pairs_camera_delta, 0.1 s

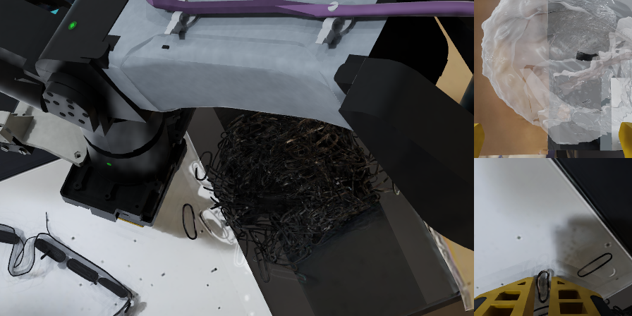R -77 26 930, 0 39 92, 36 -86 36, 8. L -453 63 602, -19 -9 98, 92 -36 15, 93. Camera 889, 0 -39 -92

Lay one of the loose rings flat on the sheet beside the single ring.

R: position x=+0 y=+0 z=+0 grip=-5 | L: position x=+0 y=+0 z=+0
